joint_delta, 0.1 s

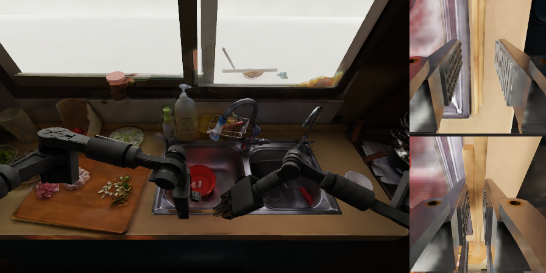R joints -70 79 52 -102 50 67 145, 347 -54 233, 0 54 -84, -100 0 0, 10. L joints 21 95 -12 -89 -64 84 -13, 347 62 247, 0 0 -100, -100 0 0, 28. Torso joints 186. Base. Camera 61 -3 938, 68 0 -73, 0 -100 1

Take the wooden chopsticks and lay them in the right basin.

R500500500500500500500492 L500500500501499500500506 B500500500
